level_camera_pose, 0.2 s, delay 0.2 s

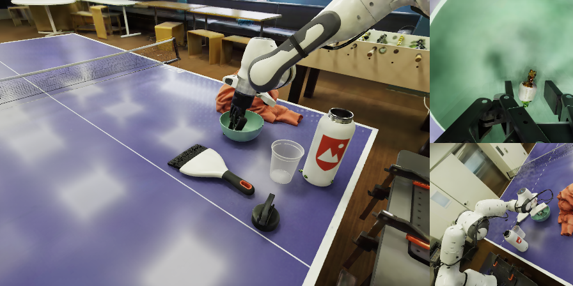R 81 485 762, -21 98 -4, 17 -1 -99, 41. Camera 506, 1 58 81, 100 -2 0
R520621441479598496517499401041

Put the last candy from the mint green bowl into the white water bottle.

R520621441479598496514499401038
